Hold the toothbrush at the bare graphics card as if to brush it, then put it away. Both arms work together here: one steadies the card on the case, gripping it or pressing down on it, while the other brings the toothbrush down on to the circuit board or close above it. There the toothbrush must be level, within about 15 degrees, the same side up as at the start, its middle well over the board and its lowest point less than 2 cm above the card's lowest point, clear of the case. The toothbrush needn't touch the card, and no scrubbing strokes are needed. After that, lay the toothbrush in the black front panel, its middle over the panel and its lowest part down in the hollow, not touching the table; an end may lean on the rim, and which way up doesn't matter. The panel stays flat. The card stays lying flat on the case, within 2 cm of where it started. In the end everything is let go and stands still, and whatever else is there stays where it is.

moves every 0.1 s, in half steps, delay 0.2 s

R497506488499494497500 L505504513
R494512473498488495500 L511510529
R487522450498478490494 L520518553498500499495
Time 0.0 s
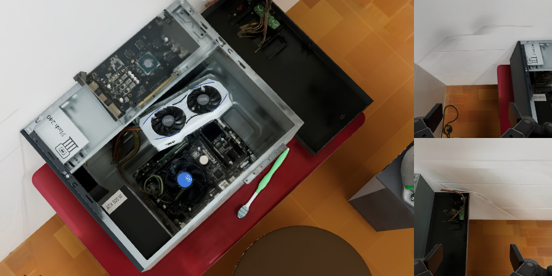C579 R583717370470588537574497567089e668675246 L430713236465586537575502566089e542675132

R483528431499470487494 L527522576499500497495
R476536406500460485488 L535530601500500496491
R476540388502452481493 L542534617
R478544374505448480487 L543540629501500494492
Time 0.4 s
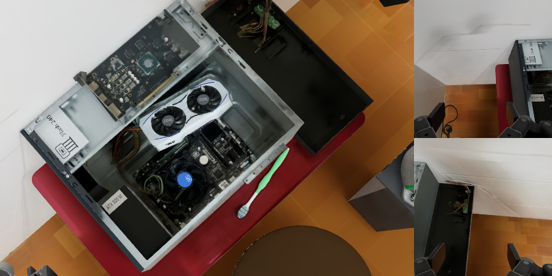C579 R580722364472591531566495575083e671676247 L434716242465587535575504566084e541672134

R477546367506446481493 L545542634499500493500
R477548365508444482487 L547542635499500493491
R477550365508444482494 L548538638499500493495
R477552365508444482488 L546534641499500493491
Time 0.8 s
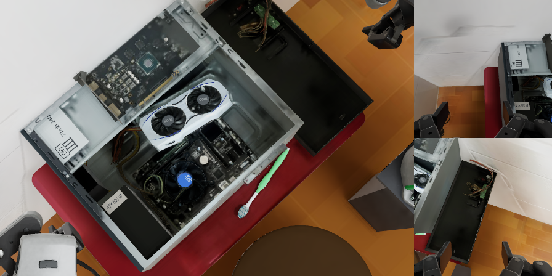C579 R576729347477594525543487589070e680681250 L440723259466587535576504565076e535665140

R475554366510444483493 L547532644500498491500
R473554365510444483487 L547532644500498491492
R473556365512444483493 L547534644500500491495
R475556366514444484487 L547536644500500491491
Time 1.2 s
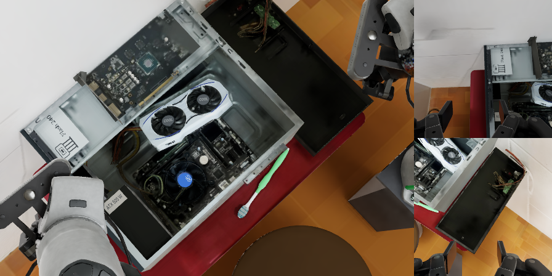C579 R572737329482595523516480597058e689687257 L447729276467588533575504565067e528656152

R474558368513444486493 L545536643500500491495
R473566374515442487488 L538540640500498491492
R467574378517442488493 L527542635499498493500
R456588388518442490489 L514552625499498497494
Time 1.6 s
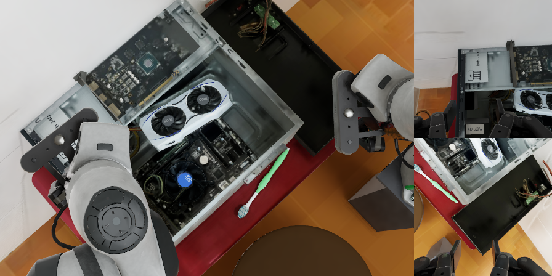C579 R568745310484595526487472595045e695687267 L456735295471590533576501565058e520650166

R449602394518444490495 L504558618
R446618406519446493492 L494568605499498497500
R444630415516448494500 L489572594
R440634438519452497495e443552314 L482570580
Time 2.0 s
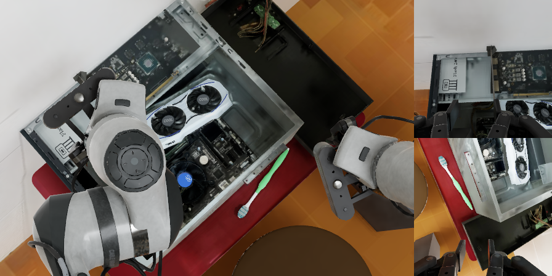C579 R561758294479593531461462584034e695685272 L459744309471591531576502565052e511647181

R433632468523454504500e430540319 L480568570
R424632492524456511500e397498348 L480556555
R425636497521458512500e348442384 L482546545
R440634493515462507500 L484536536
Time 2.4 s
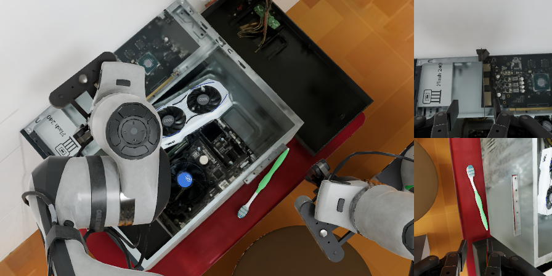C579 R553776285471590533444456570030e685682257 L457755317472591530576501565052e501647192

R453628483505468502500 L485528533
R463608475496476498500 L486526531
R469590475492484499500 L486526531
R479556479488492497500 L488518527
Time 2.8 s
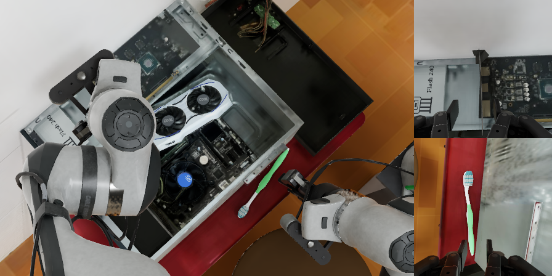C579 R545794287459583538435444551030e663675244 L455762320473591530576501565052e495649198

R487528485489496500500 L489508524
R494508489493498501500 L491500520
R500498491e497496503 L492494518
R502496495e514506493 L493492516
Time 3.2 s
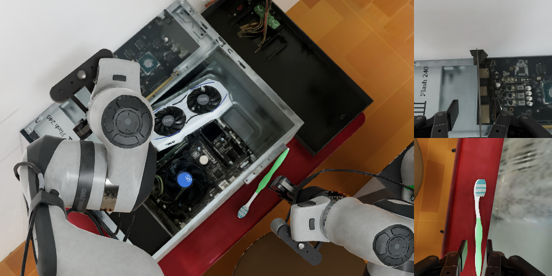C579 R542801285459585533432448552030e639665244 L455765322473592530576501565052e492650200

R499494497 L493492515
R496494500 L494496513
R494494504 L496500509
R495494506 L499502506
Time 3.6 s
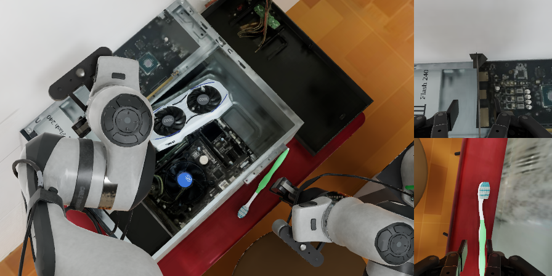C579 R543801284459586531432448552030e638664245 L454763323472591531576501565052e492650201

R495496506 L501502503
R496496505
R497498503
hold
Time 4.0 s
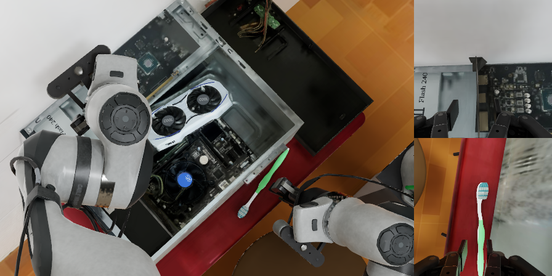C579 R542801284458585532432447551030e638665244 L454764324473591531576500565052e491650201

hold
R503504499
R504504500
R503504499
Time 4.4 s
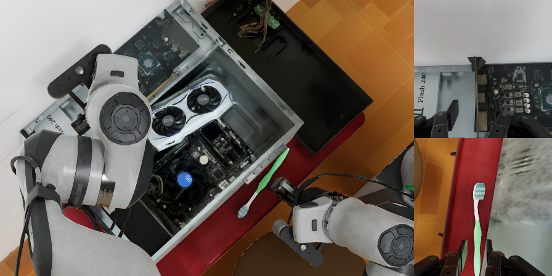C579 R541800285457584533433446550030e639666243 L454764324473591531576500565052e491650201

hold
hold
hold
hold
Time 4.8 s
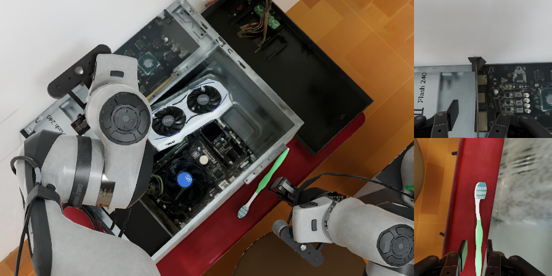C579 R542800284458585533432447551030e639666243 L454764324473591531576500565052e491650201

R498506504 L500500500500498500488
R495510506498502499500 L499502502500496500488
R492512507e454490505 L501504503500494500489
R490512507e440486512 L500506504500494500490
R488512503496500498500 L501508507500492500490
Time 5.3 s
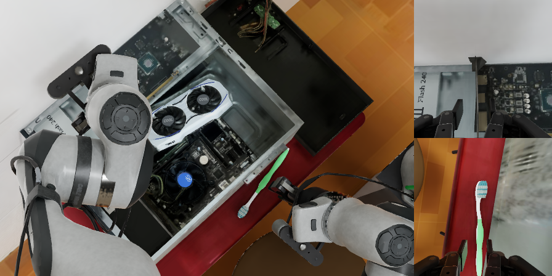C579 R542802286458584534433447551030e637666242 L454764324472591531575500566040e491650201

R485510500 L501510507498494499491
R487508499494502499500e426466543 L503510508
R490508498494502499500 L504510506
R492506494493500501500 L504510506
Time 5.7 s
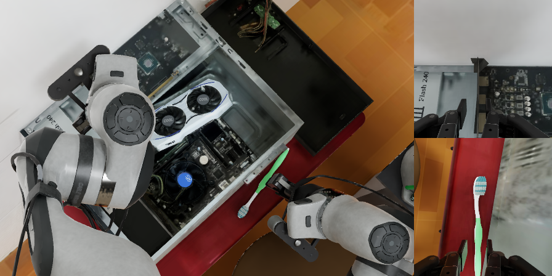C579 R540804288459584535433447551030e629667241 L453764324471590532573499569030e491650201

R493508492491500500500e425464559 L505510504
R492508490490500502500 L505508504
R490506489490500502500 L505508504
R490504489490500502500 L505506504
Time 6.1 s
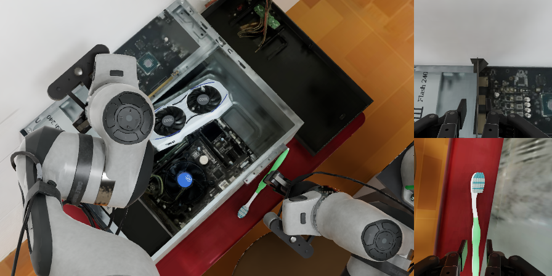C579 R540807290461585536432447551030e621665244 L453764324471591531573499569030e490650202

R488504488491500505500 L501504503
R490502484491500505500
R489504486491500505500 L496500498
R487504485491500505500 L496498498
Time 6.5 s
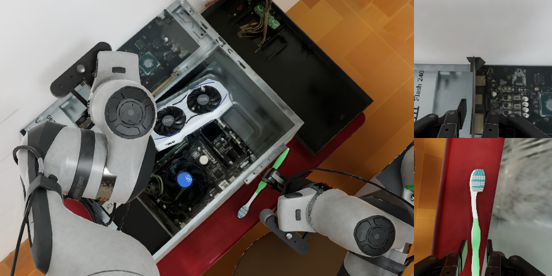C579 R539809291462586535431448551030e614665247 L454765325472591530573500569030e489651203

R485502484492500507500 L497498497
R484502486492500507500 L497498497
R482502486492498507500
R484502486493498506500
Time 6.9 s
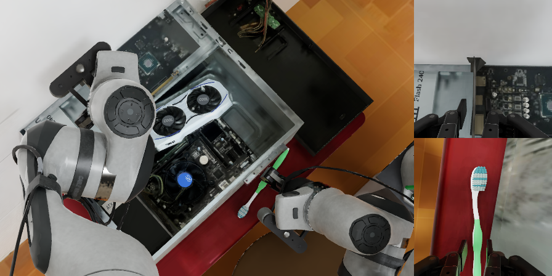C579 R538811292463586535432449552030e609665248 L454765325472591530572500569030e489651203

R500500500500500500500 L500500500
R500500500
hold
hold
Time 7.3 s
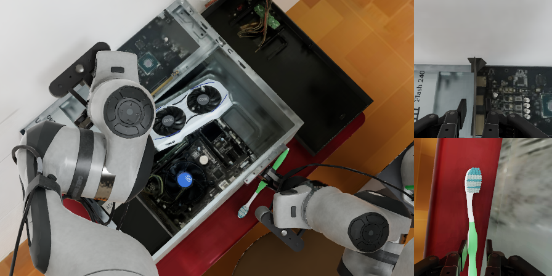C579 R537811292461585535432448552029e607665248 L454765325471591530573500569030e489651203

hold
Re495500502
Re495500502
R499500497
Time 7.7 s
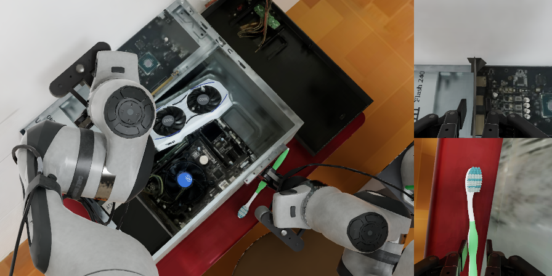C579 R537811292462585535432448552029e608665248 L454765325471591530573500569030e489651203

R496500494
R496500494
R497504492499498502494 L500500500500500500488
R500506491499498502494 L499498497500500500488
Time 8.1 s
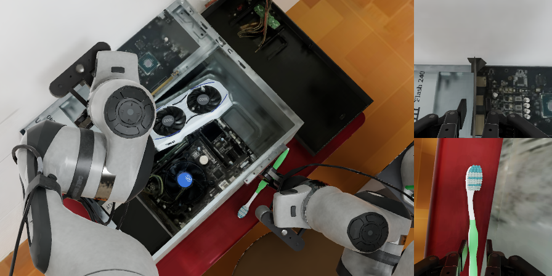C579 R537811293462585536432448552029e607665248 L454765325471591530572500569030e489651203

R500510491499498502488 L499498497500500500470
R501508494499500502494 L499498497500500500481
R501508494499500502476 L501498498500500500483
R500506496499502502482
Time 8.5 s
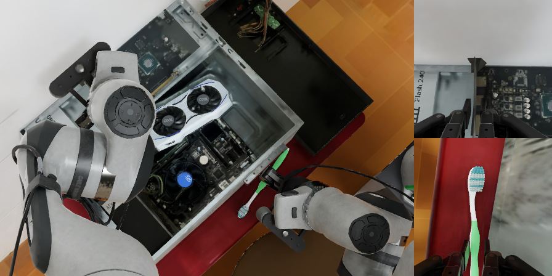C579 R538812292462585536431448551018e607665248 L454765325471591530572500569003e489651203

R500504496499502502482
R499504497499502502488
R499504497499502502488
R499504497499502502488
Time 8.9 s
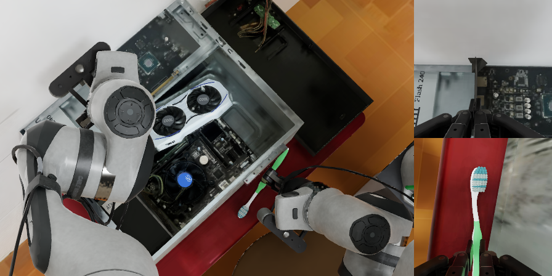C579 R538812292461585536431448551012e608666248 L454765325471591530572500569003e489651203

R499504497
R499504497
R499504497
R499504497
R499504497
R499504497
R499504497
R499504497
R499504497
R499504497
R499504497
R499504497
R508486486
R519468478 L501500498
R532432464
R534400449 L501502498
R528364453501494507490e896582472 L502504496
R527326464504496511490e920610516 L502504496
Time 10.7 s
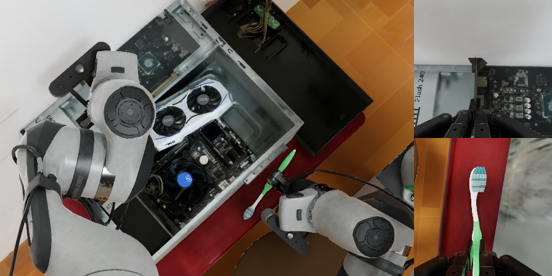C579 R542810288465587534431451553012e622667244 L454765325471591530572500569003e489651203

R524290476503500512490e920634555 L502506496
R524264480503502512490e896656586 L502506496
R523246488503504512490e848666599 L502506496
R526242496501504512490e782668594 L502506496
